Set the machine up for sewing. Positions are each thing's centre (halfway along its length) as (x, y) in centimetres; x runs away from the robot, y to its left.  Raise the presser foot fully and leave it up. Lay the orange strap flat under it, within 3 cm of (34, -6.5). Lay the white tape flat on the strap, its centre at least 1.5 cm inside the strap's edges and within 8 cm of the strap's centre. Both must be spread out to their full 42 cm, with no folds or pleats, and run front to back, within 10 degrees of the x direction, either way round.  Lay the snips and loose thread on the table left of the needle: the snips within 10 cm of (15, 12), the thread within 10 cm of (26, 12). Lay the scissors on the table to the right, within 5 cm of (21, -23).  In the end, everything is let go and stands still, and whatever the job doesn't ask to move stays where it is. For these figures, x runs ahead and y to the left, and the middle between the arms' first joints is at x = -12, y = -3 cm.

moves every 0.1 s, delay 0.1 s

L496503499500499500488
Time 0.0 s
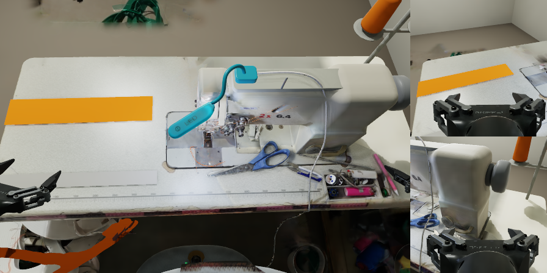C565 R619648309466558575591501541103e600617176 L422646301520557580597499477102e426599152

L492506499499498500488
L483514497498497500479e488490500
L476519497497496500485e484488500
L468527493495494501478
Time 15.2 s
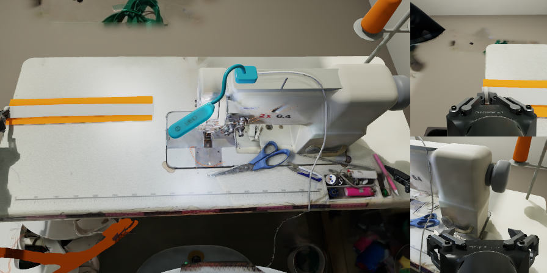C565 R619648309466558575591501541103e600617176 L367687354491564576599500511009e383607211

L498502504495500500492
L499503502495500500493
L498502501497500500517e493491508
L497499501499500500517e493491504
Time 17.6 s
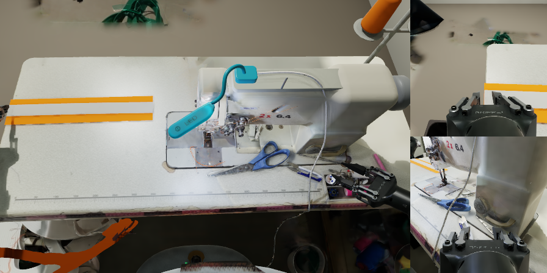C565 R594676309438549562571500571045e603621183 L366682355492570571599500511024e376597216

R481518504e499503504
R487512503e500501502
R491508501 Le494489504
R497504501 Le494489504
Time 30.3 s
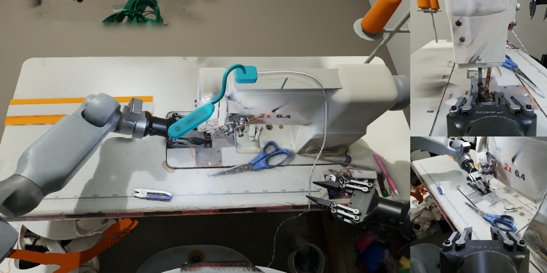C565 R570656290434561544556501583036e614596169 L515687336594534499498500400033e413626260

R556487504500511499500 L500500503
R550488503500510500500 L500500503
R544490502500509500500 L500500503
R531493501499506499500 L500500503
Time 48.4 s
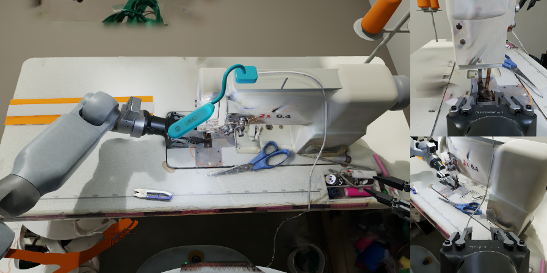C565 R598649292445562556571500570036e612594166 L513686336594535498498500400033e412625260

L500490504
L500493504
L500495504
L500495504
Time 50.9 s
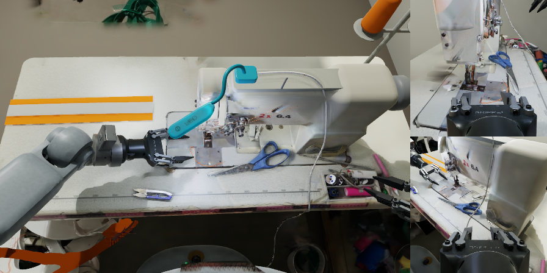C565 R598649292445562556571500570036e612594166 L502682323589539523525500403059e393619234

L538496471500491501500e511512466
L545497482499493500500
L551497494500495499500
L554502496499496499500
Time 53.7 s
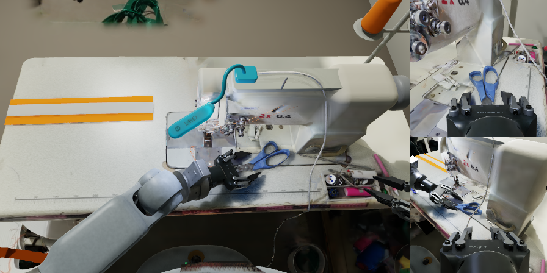C565 R598649292445562556571500570036e612594166 L547686317582541539543500410059e419638225

L504504503
L503505504
L504503503
L502502503
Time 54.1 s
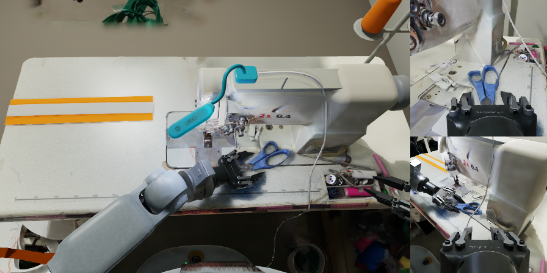C565 R598649292445562556571500570036e612594166 L549688317582541539543500410059e422639226

L501500503
L500500502
L500500502501500500460
L500500502501500500460
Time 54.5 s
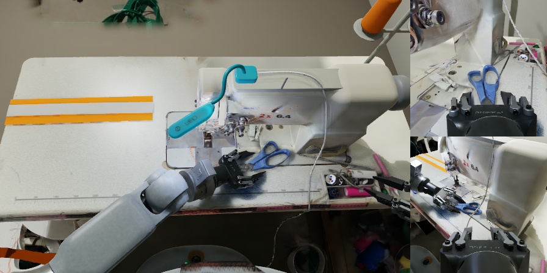C565 R598649292445562556571500570036e612594166 L549688318582540540543500410055e422639227

L500500501500500500460
L500500500500500500460
L500500500500500500460
L500500500500500500460
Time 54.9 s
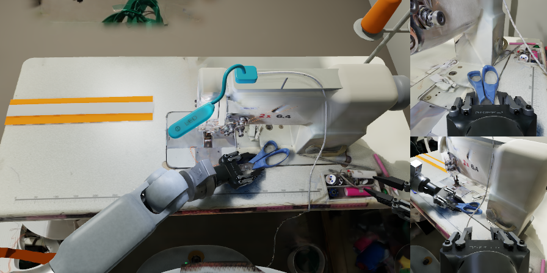C565 R598649292445562556571500570036e612594166 L549688318582540540543500410045e422639227

L500498500
L500495500
L499490499
L498485497
L500487498
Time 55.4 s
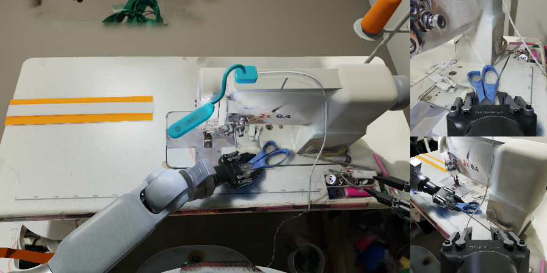C565 R598649292445562556571500570036e612594166 L549687317582541539543500410045e422639227

L501492500
L500496501
L500496501
L500496501
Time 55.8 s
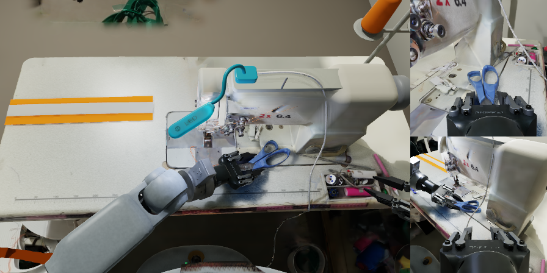C565 R598649292445562556571500570036e612594166 L549685317582541539543500410045e421638226

L500497501
hold
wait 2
L502499496500502499490
L503500492500505500490
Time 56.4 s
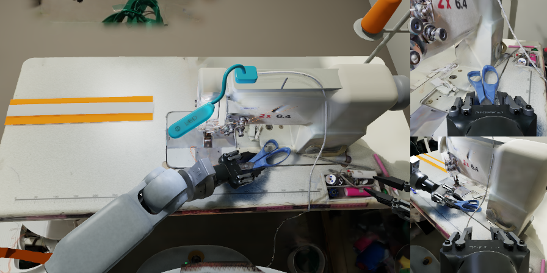C565 R598649292445562556571500570036e612594166 L549684317583540539543500410045e421638227

L508502486500509501490
L513503482500512501490
L520504483500513501490
L523505487500513501490
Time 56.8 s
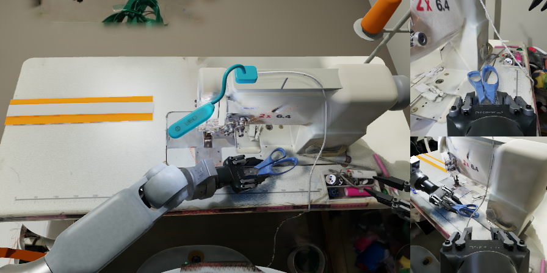C565 R598649292445562556571500570036e612594166 L553685311587540528530500405045e420638231

L517502493500508500490
L513504496500506501490
L514506494499506502490
L516503496500506501490
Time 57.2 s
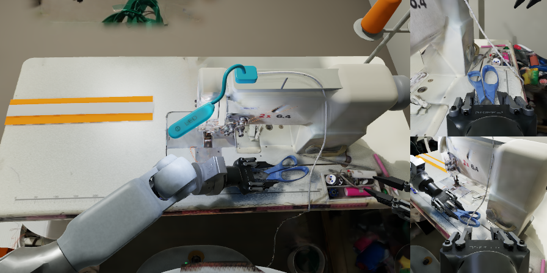C565 R598649292445562556571500570036e612594166 L560685308590541517519500402045e423638237

L511504496500505501490
L508505497500503501490
L507504498500502501490
L507504497499502501490
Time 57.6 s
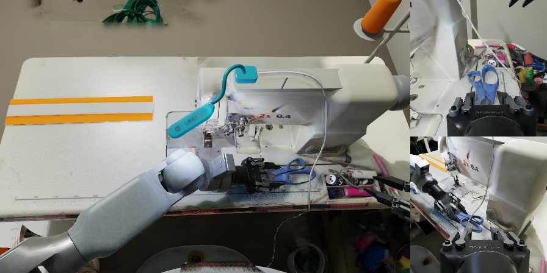C565 R598649292445562556571500570036e612594166 L564686307590542513514501401045e426638241

L505503499500502501490
L505505499
L505506499
L503505499
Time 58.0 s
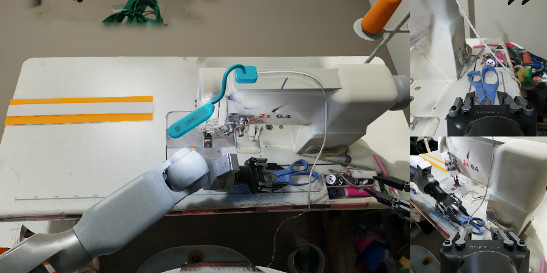C565 R598649292445562556571500570036e612594166 L566687306590542511512501401045e428639243

L502503500
L502503500500500501490e499498508
L501503500499500501517e498498507
L499503500499501501517
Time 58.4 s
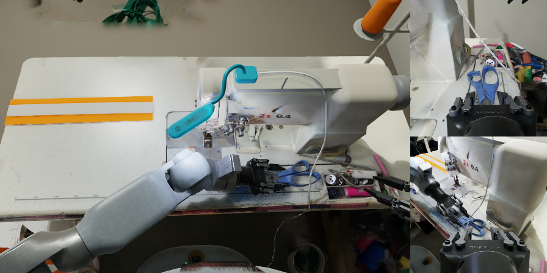C565 R598649292445562556571500570036e612594166 L567688306590542511512501401045e429639244

L499503500500501501515
L499503500500500501506
L500503499
L500502499
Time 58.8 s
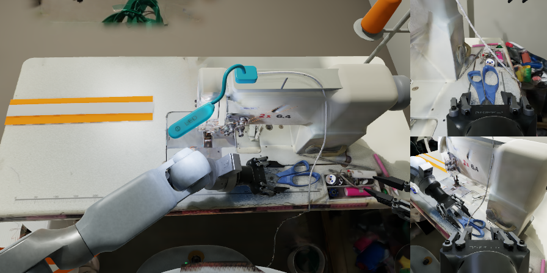C565 R598649292445562556571500570036e612594166 L567688306590543511511500401061e428638245

hold
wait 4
L498498500
L495495499
L487490499
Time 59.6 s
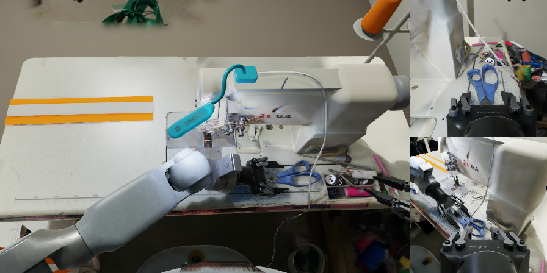C565 R598649292445562556571500570036e612594166 L566688306589543510511500401061e427638244

L482486500
L472485501
L466485500501499499500
L457490502501498499505
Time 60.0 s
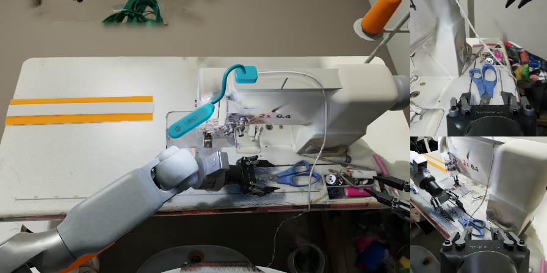C565 R598649292445562556571500570036e612594166 L557685306589544511512500401061e420636242

L454492501500498498505
L450495503500498498506
L449496503
L449496503501498499500
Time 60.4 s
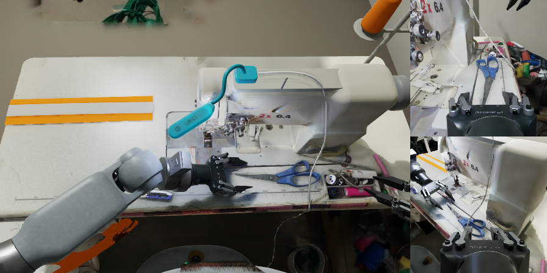C565 R598649292445562556571500570036e612594166 L538683307590542513515500401066e406630236

L449496504e475484479
L453497502500497500500e479485478
L455497505500495500500
L462497504499492503500
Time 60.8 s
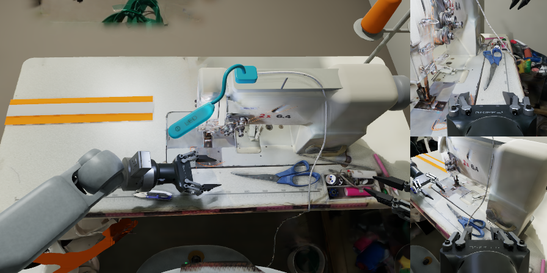C565 R598649292445562556571500570036e612594166 L517682308589542517519500402068e396623228

L467498505498489506500
L479495503498486507500
L484496504497483509500
L491494502497485508500
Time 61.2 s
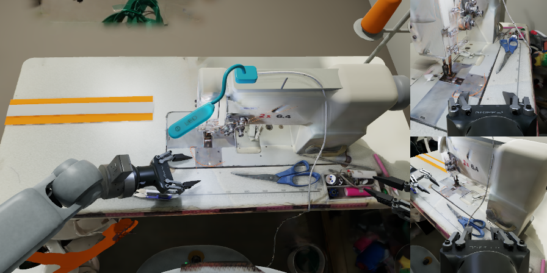C565 R598649292445562556571500570036e612594166 L504684310580552532538499407068e389616220

L493493503497487507500
L496494503498491505500
L500494501499494503500
L500496502500497501500
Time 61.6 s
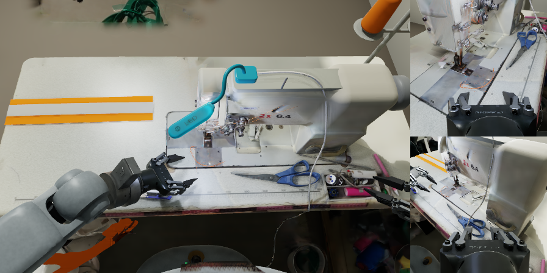C565 R598649292445562556571500570036e612594166 L500683311567561542553500415068e389616215

L502496501
L500497501
L500498501
L501498501
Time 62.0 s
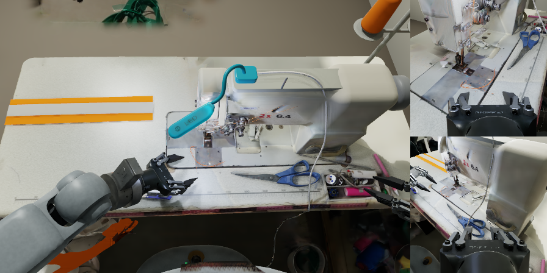C565 R598649292445562556571500570036e612594166 L501683311566561543554500416068e390616215

L500498501
hold
L502500501
L503502502
L504504502
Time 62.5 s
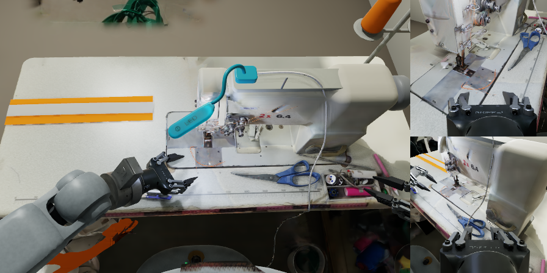C565 R598649292445562556571500570036e612594166 L501683312567561543554500416068e390617215

L504505502
L504505502
L502504502
L502505502e499500507
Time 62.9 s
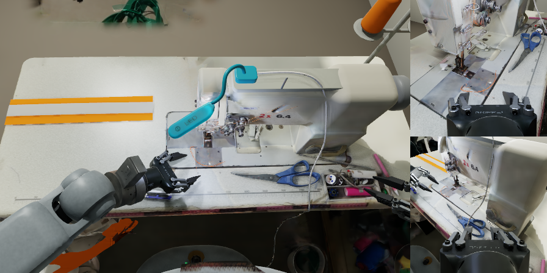C565 R598649292445562556571500570036e612594166 L502683313567561543554500416068e391618216

L503506502e499500508
L503506502
L502504502
L503504502
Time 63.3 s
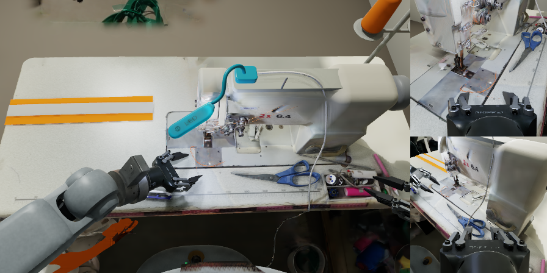C565 R598649292445562556571500570036e612594166 L504685314567561543554500416068e392619218

L502505503
L503506503
L502505502
L502505501
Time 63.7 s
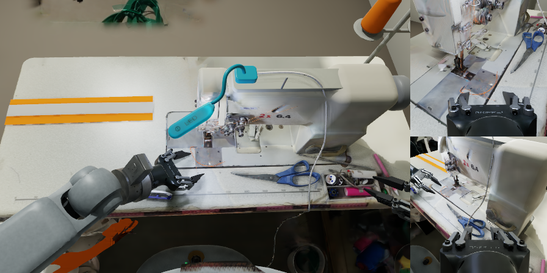C565 R598649292445562556571500570036e612594166 L505686315567561543554500416068e393620219

L503506502e499500508
L503506503e500500509
L502506503
L503506502
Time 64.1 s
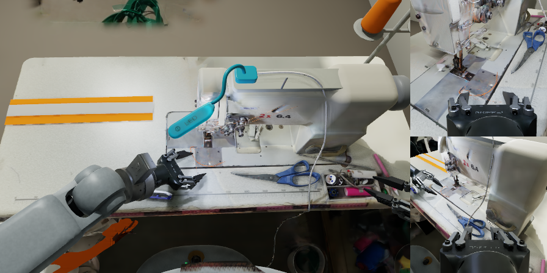C565 R598649292445562556571500570036e612594166 L506687316567561543554500416068e393620221

L503505501
L501505501
L500505502
L500505501
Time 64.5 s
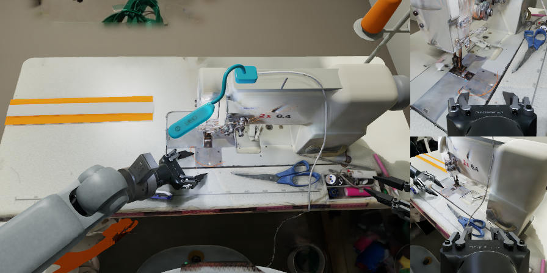C565 R598649292445562556571500570036e612594166 L507689316567561543554500416068e394621222

L500505500e498498505
L499507499e497497505
L498508499
L500500500500500500500
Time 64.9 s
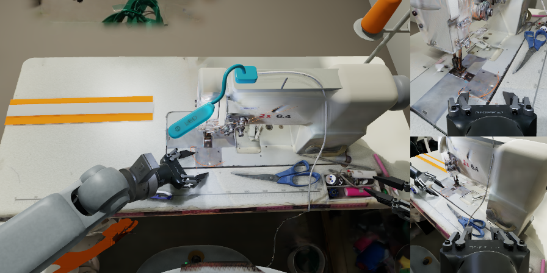C565 R598649292445562556571500570036e612594166 L508689317567560543554500416068e394621223

L500500500
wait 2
L500501500500500500495
L500501500500500500495
L500501500500500500490
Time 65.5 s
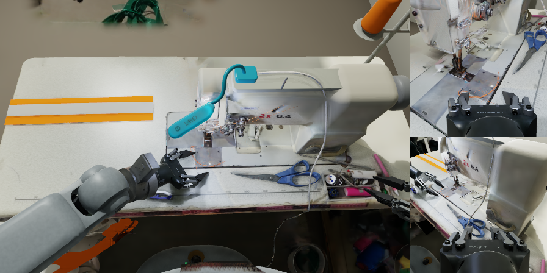C565 R598649292445562556571500570036e612594166 L508689317567560543554500416066e394621223

L500501500500500500490
L500501500500500500490
L500501499500500500490
L499501499500500500490
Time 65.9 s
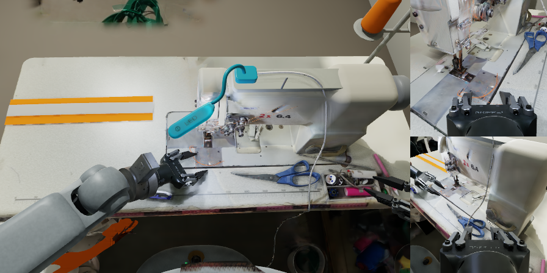C565 R598649292445562556571500570036e612594166 L508689317568560543554500416054e394621223

L499501499500500500490
L499501499500500500490
L499501499500500501495
L499501499500500501495
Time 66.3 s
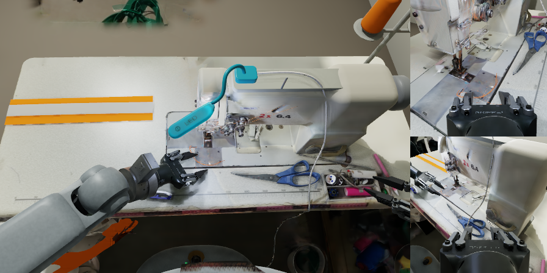C565 R598649292445562556571500570036e612594166 L508689317568559544554500416052e394621223

L499499499499500500495
L500497500499500500505
L498494499
L497492499
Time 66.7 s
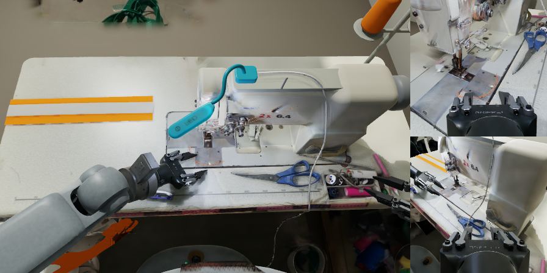C565 R598649292445562556571500570036e612594166 L508689316567560543554500416052e393620223

L494489497
L493487495
L496490498
L501492501
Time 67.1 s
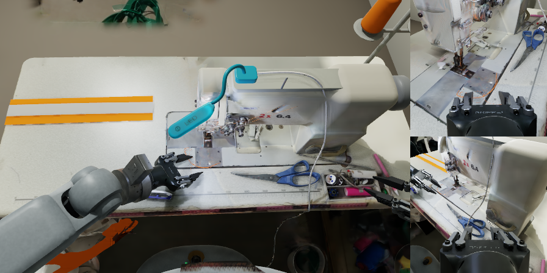C565 R598649292445562556571500570036e612594166 L505687314567561543554499416052e391618222

L503494502
L502495503
L502495503
L502495503
L502496502
L501497502
